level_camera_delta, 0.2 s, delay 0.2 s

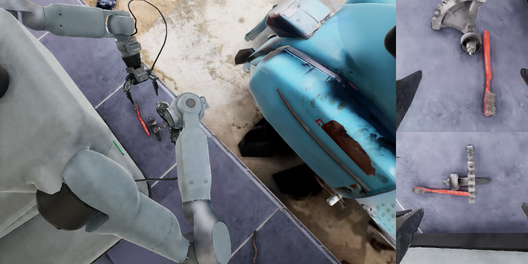R -122 1102 255, -32 94 8, 42 22 -88, 101. L -205 1179 366, 22 63 -74, -84 -26 -47, 101. Camera 1415, 0 98 20, 100 0 0

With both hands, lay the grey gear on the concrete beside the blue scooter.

R501501499500500500498 L499500500500500500498
